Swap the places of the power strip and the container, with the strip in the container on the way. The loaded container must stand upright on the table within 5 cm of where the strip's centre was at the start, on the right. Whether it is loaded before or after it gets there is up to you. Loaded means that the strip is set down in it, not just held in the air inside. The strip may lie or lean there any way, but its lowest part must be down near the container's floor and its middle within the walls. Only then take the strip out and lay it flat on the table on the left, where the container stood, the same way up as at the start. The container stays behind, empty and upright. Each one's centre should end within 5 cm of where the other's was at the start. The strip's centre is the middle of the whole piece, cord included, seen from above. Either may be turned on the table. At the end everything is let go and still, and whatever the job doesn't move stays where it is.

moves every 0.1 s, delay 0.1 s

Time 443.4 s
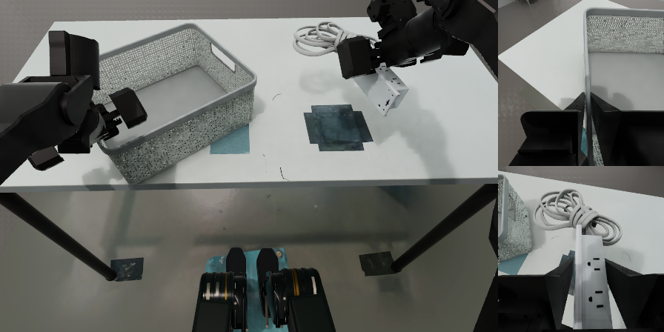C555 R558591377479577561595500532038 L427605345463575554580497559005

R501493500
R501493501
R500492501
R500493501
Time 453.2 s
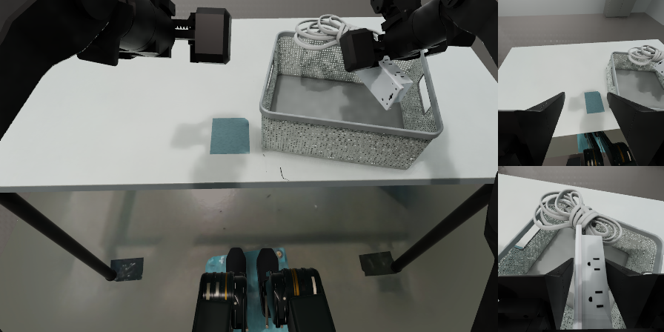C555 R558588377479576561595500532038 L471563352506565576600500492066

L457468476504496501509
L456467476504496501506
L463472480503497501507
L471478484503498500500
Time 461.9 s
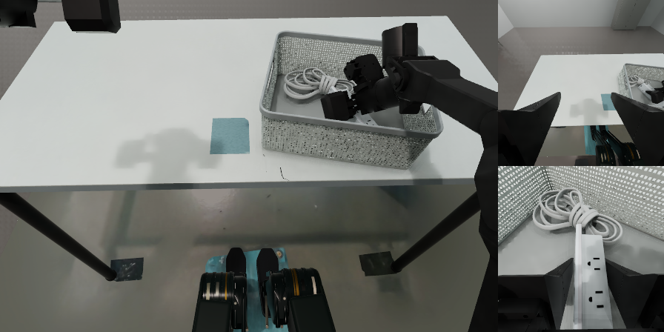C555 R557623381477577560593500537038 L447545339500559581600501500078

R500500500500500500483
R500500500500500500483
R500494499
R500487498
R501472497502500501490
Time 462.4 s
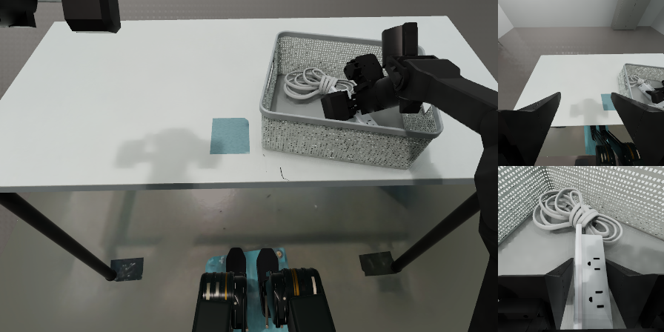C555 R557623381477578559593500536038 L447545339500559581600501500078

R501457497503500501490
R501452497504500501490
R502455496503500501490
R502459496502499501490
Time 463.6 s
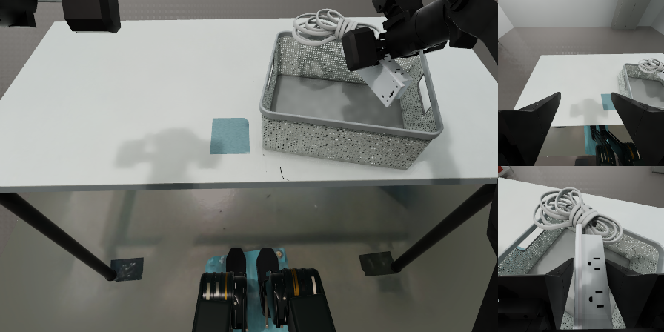C555 R558587379475573563593500536038 L447545339500559581600501500078

hold
R500497500
R500497500
R500497499
R500498500
hold
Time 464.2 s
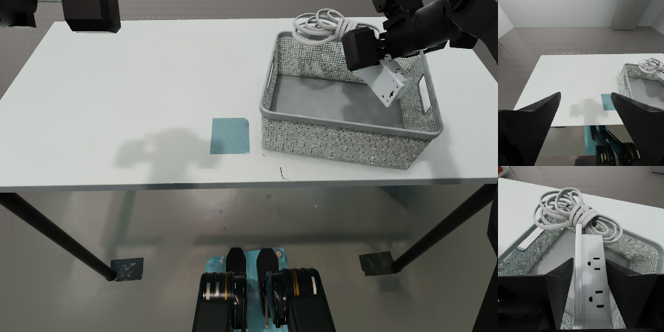C555 R558587379475573564593500536038 L447545339500559581600501500078

hold
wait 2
R494500499
R475500498499500500490
R451502495498500499490
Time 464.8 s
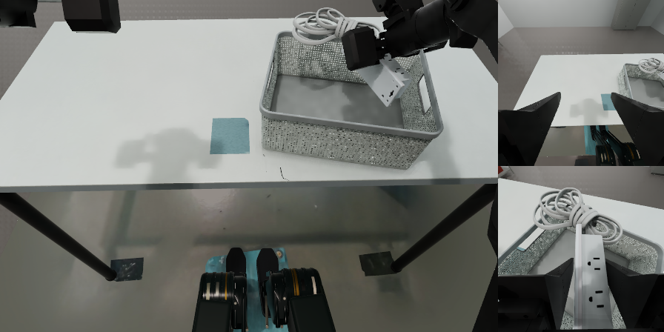C555 R557587379475573564593500536038 L447545339500559581600501500078

R429503489498501499490
R414503481
R407502473
R406499464501501500490
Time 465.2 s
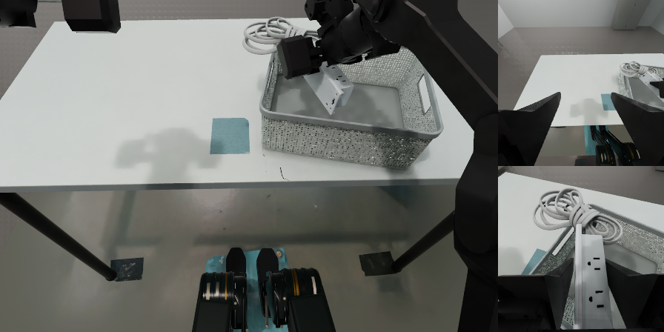C555 R527588373478575562593498536038 L447545339500559581600501500078

R410497458502502500490
R420497454503502501490
R433496455503501502490
R452497463503501502490
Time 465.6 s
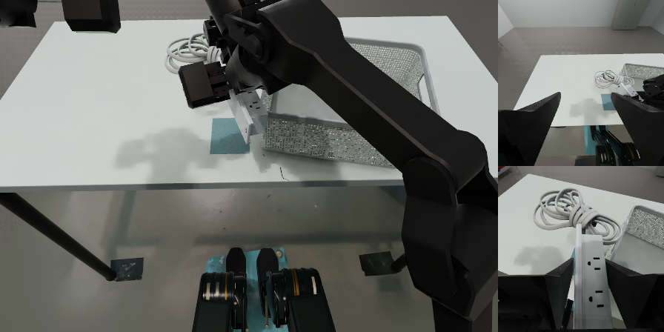C555 R492587355478573565593496536038 L447545339500559581600501500078

R472497477
R489499491
hold
hold
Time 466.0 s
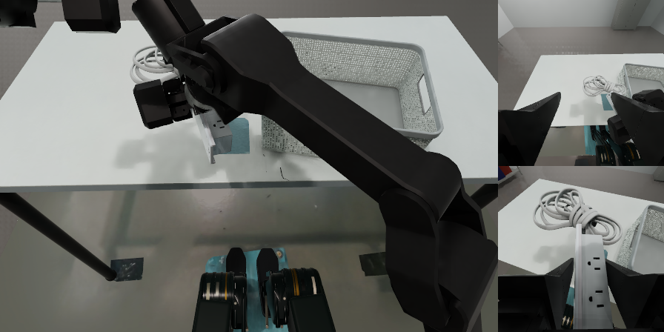C555 R482586347478571567594496535037 L447545339500559581600501500078

hold
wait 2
R499506501
R497511503
R497515503499500499490
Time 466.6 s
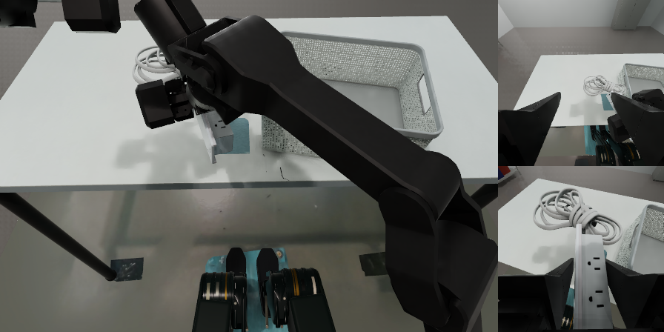C555 R482587348479571567594496534037 L447545339500559581600501500078

R497514503
R497514503
R497515504499500500490
R498511503
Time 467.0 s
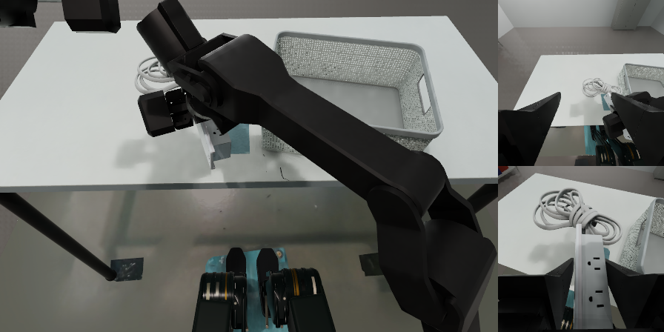C555 R481593349479572567594496534037 L447545339500559581600501500078

R498510503499500500490
R497512503
R496514504499500499490
R496516504
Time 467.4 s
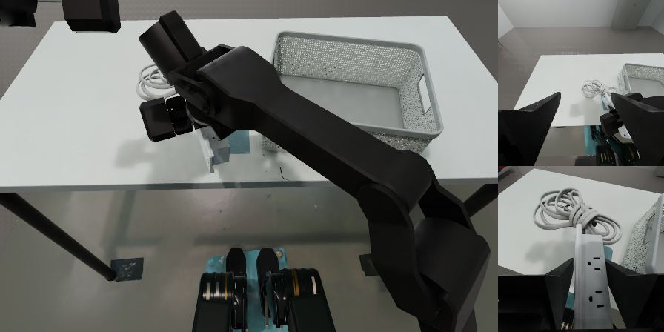C555 R480598350479572566594496534037 L447545339500559581600501500078

R497514503498500500490
R497514503
R498510503
R498511503
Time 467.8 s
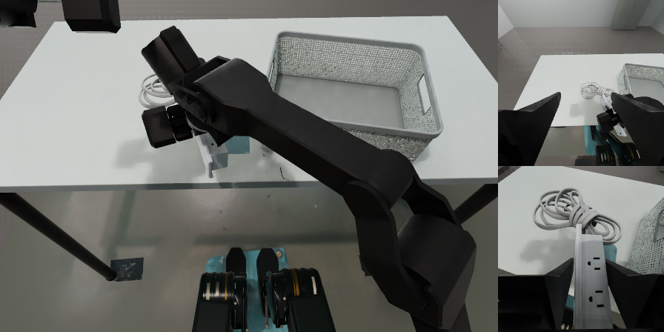C555 R479604351480574564594496534037 L447545339500559581600501500078

R497513503499500499490
R496515503
R496514503
R496515503499499500490
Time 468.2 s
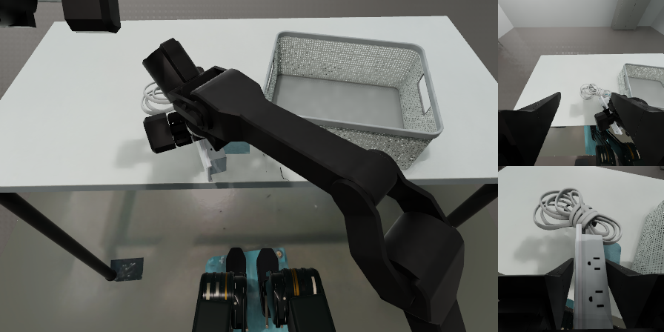C555 R478609352481575564594495534037 L447545339500559581600501500078

R497514504498500500490
R499511503
R498511503
R497512503
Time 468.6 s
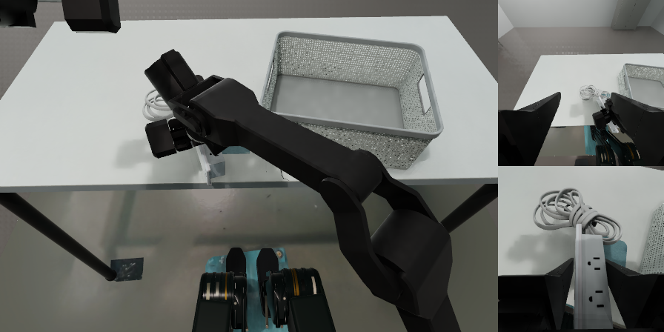C555 R477614353481576562594496534037 L447545339500559581600501500078

R496515503499499500490
R496515503
R496514503499500499490
R497514504
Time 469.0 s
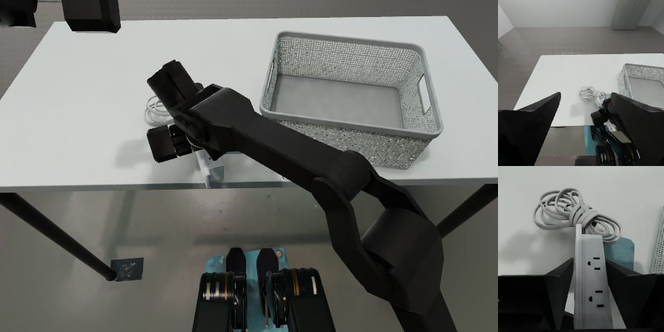C555 R475619355481576562594496535037 L447545339500559581600501500078

R498510503
R499508502499500500490
R498508503
R498507502
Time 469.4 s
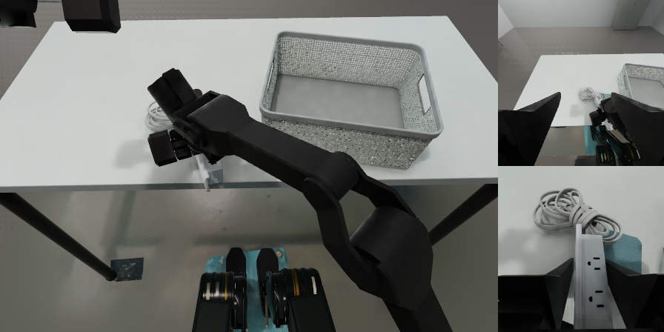C555 R475623356481577561594496534037 L447545339500559581600501500078

R499506501
R500505500499500499525
R500504500499500499525
R500503500499500500520
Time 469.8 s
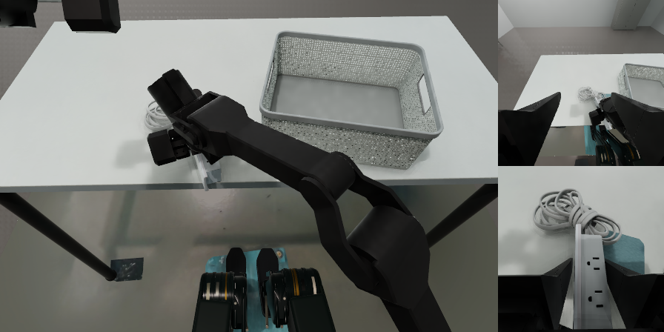C555 R474624356481576562594496534052 L447545339500559581600501500078

R500503500
R501504499
R500502499
R500503499
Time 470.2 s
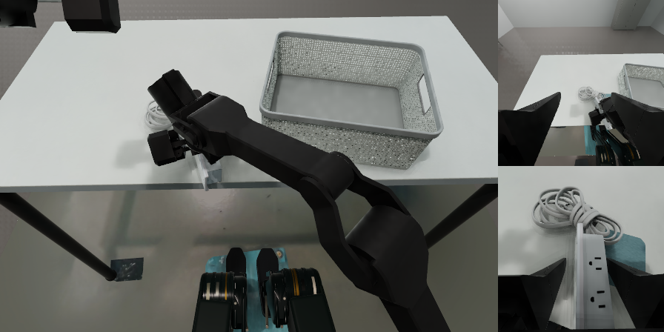C555 R474624356481577561594496534061 L447545339500559581600501500078

R500492498
R502483495
R509468490
R515458485501500500500
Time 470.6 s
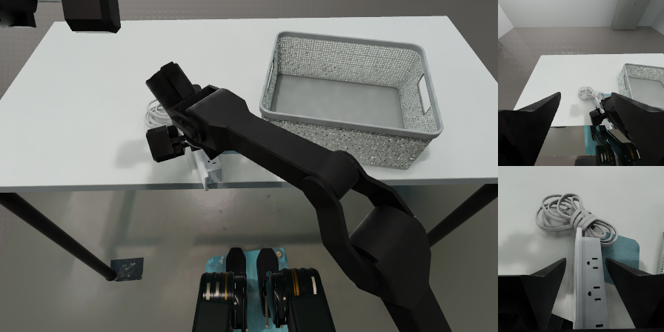C555 R475619355481577561594496534061 L447545339500559581600501500078

R527460483502499500505
R535467484503499501505
R539472485503499500506
R540471486503500501500
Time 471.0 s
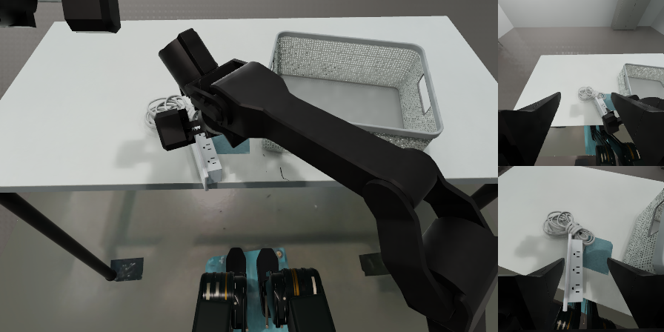C555 R485603350479574564594497534067 L447545339500559581600501500078

R539469484503499501506
R539469485503499501500
R539470485503499501506
R538470484503499501500
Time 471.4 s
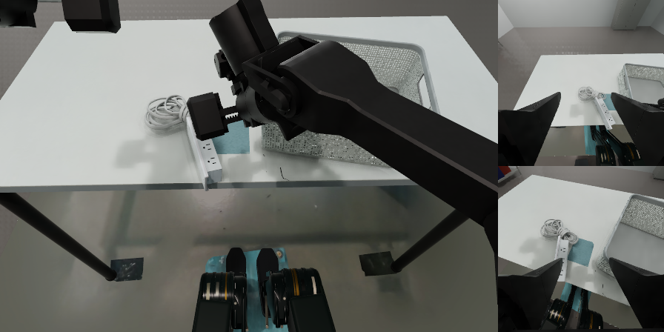C555 R501588344477570567594497535073 L447545339500559581600501500078

R538470484503499501505
R538470485503499500500
R538470485503499501506
R539470485503499501500
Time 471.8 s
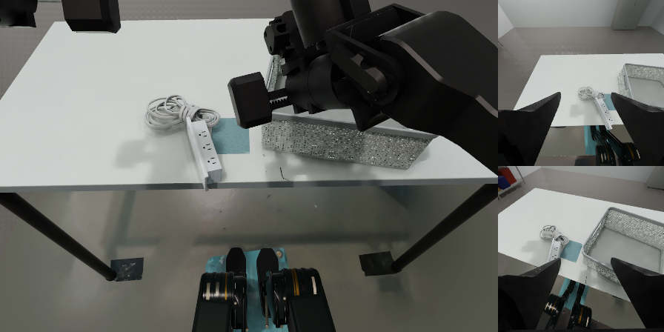C555 R516575339475566571593497536079 L447545339500559581600501500078

R533475487502499501505
R527479489502499500500
R518486492
R512491495
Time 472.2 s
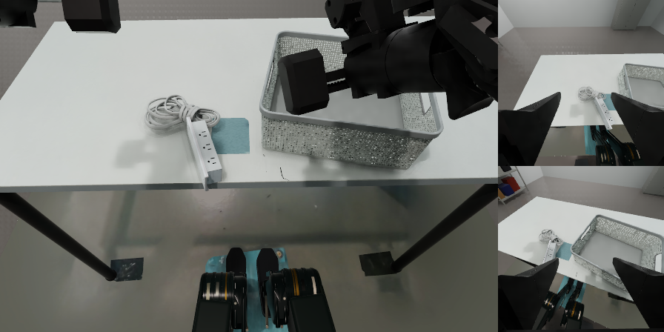C555 R529564335473563573593498536085 L447545339500559581600501500078

R505498498
R502501499
R500502500
R500502500
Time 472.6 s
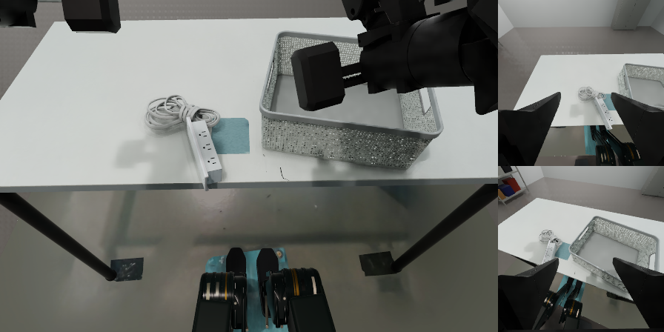C555 R531562334473563573593498536085 L447545339500559581600501500078

R499502500
R499502500
R500502500
hold
R500502500
R500502500
R500502500
R499502500
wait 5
L501507505498499499500
L509525517494496497500
L519551531490492496500
L529575539487489495500
L537591536485487496500
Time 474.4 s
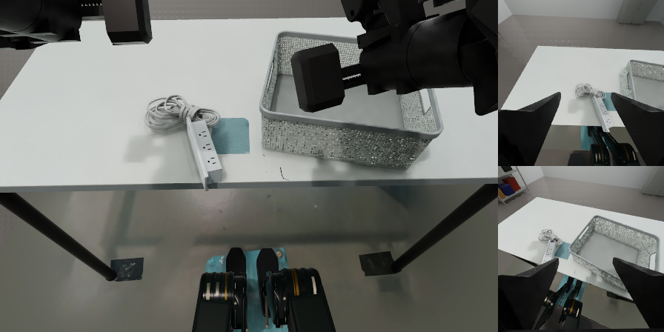C555 R531562334473563573593498536085 L452558347497566575600497507078

L542599527486485498500
L543598515488485500500
L537588504492487502500
L528568497495490503500
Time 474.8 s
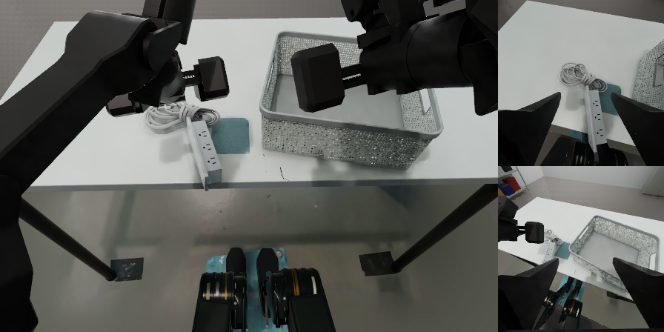C555 R531562334473563573593498536085 L468597356484578560596499527078

L516542496497494503500
L506517498
L501504500
hold
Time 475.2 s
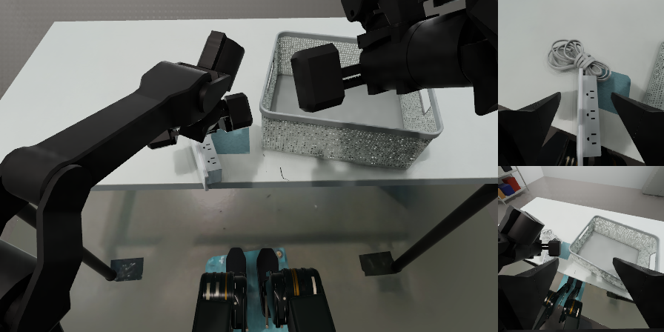C555 R531562334473563573593498536085 L474611354478580556594503533078

hold
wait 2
L499506501500500500488
L499511504499500500488
L499514505
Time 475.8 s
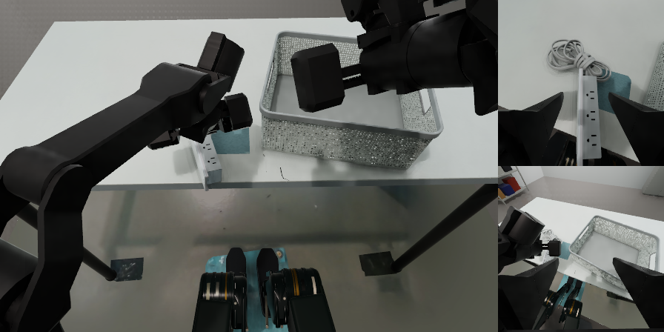C555 R531562334473563573593498536085 L474612355478580556594503534066

L500515505
L500515504499500499500
L500515504
L500514505499501499500
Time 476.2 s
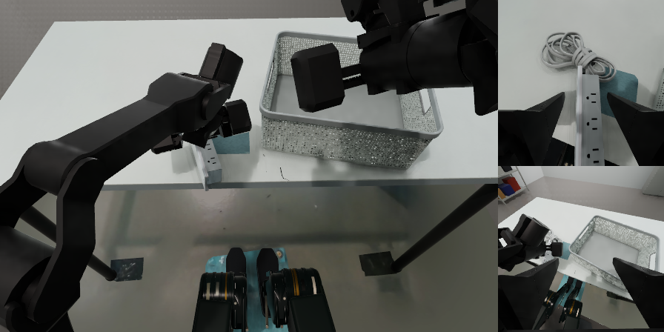C555 R531562334473563573593498536085 L473618357478581555594503534066

L500511504
L500510503
L500510502499500500500
L499508502
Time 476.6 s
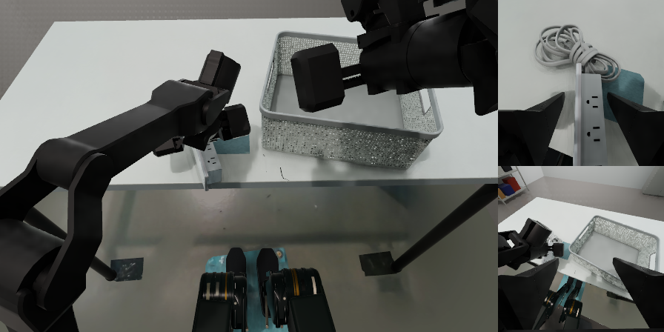C555 R531562334473563573593498536085 L473623358479581555594502533066

L500505501
L500502501499500500460
L501501500499500500460
L500500500500500500469
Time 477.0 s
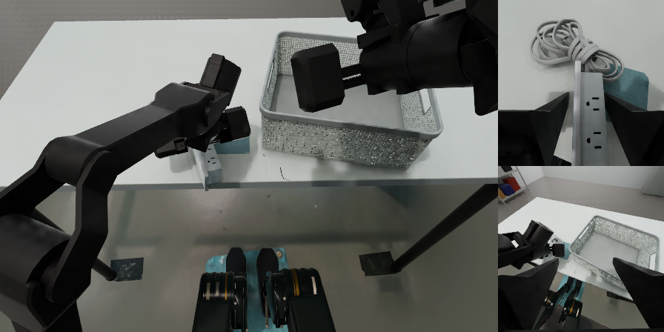C555 R531562334473563573593498536085 L473624359479582554594503533045

L500500500500500500483
L500500500500500500484
L501500500500500500484
L499494503
L496485507
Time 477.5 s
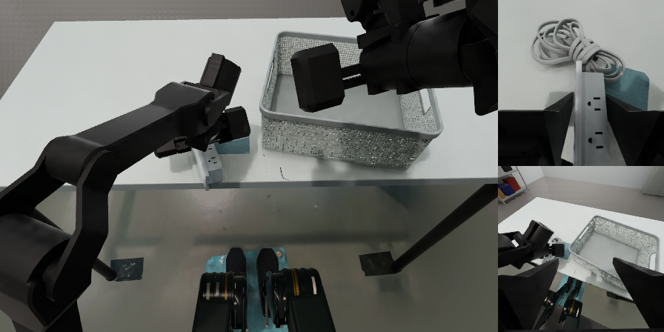C555 R531562334473563573593498536085 L473624359479582553594503533037

L492478516
L487474524
L489483522
L492495515
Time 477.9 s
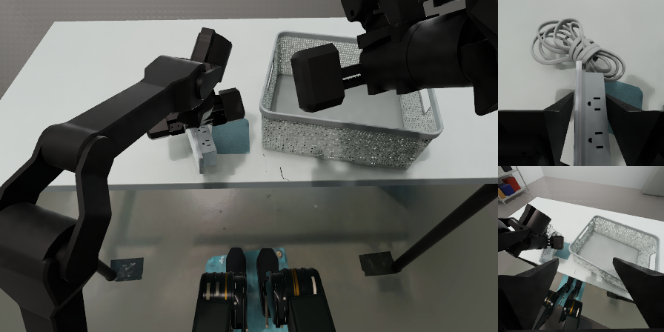C555 R531562334473563573593498536085 L469617366478582553594503534037

L494503513
L494503513
L495500511
L494500511
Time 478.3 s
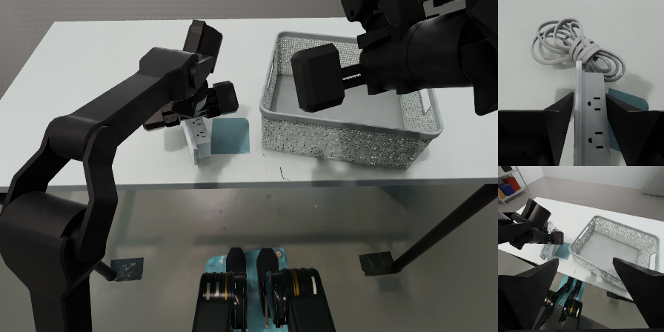C555 R531562334473563573593498536085 L467618371478582552594503534037

L494501513
L493501514
L493501513
L495500511
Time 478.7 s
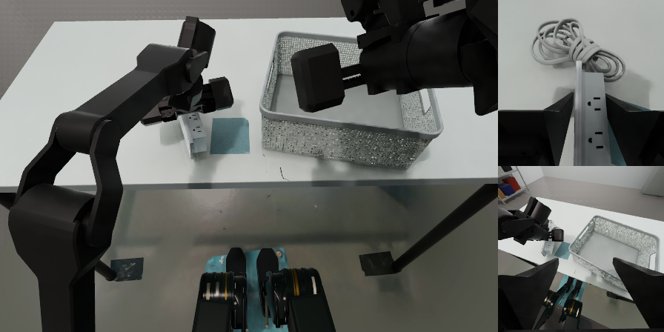C555 R531562334473563573593498536085 L464620376479582552594503534037

L495503510
L494504511
L495506512
L495505510
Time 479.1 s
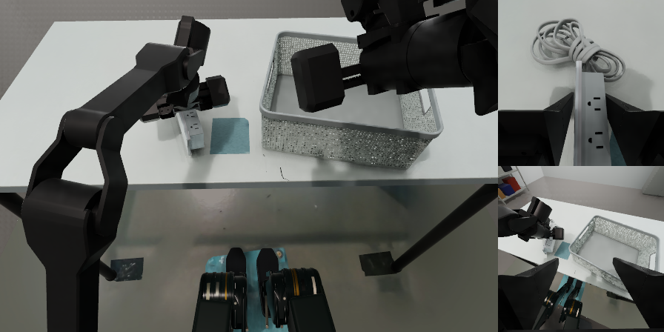C555 R531562334473563573593498536085 L462622380479583552594503533037

L497505507
L499504504
L500504502
L500501500501501500526
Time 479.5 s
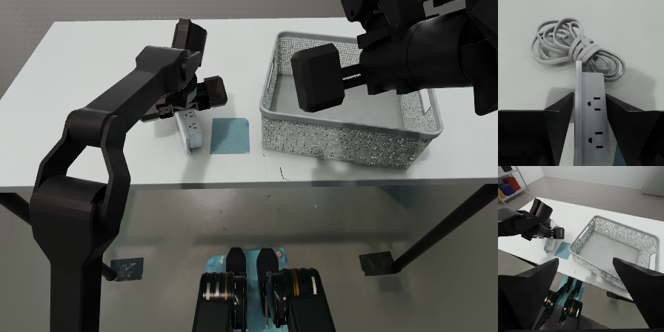C555 R531562334473563573593498536085 L461624382479582553594503534037

L500501499500500500526
L500501500499500500521
hold
hold
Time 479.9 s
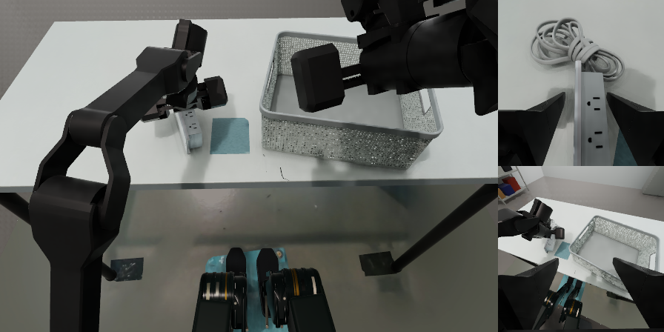C555 R531562334473563573593498536085 L461624382479582553594503533063

hold
hold
L500490498
L502481495
L505465486502500500500
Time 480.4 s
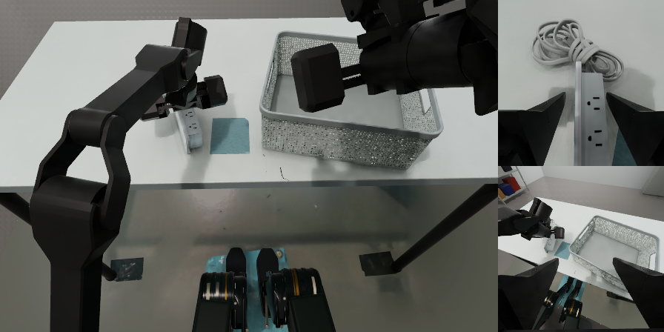C555 R531562334473563573593498536085 L461623382479582553594503533063

L508456478
L508458477503501501508
L507463478504502502508
L506467479504501502509
